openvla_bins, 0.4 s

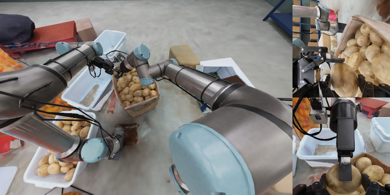R -210 -185 644, -63 10 77, 37 -84 40, 74. L -219 -188 648, 85 47 22, -38 27 89, 59. Camera 941, -4 -45 -89

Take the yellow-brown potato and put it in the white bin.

140 125 111 128 126 129 252 127 129 128 128 128 128 53
